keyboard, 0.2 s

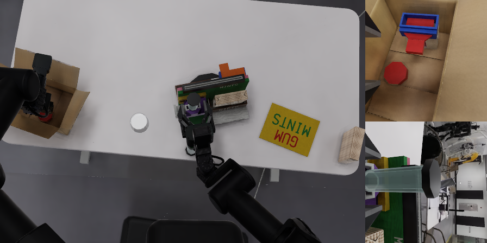R 33 1289 347, -16 23 96, 99 -1 17, 63. L -456 1308 347, -31 95 4, 94 31 -13, 61. Camera 1420, 0 97 23, 100 0 0

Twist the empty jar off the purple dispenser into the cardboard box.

R> a1 w2 L> d1 r7
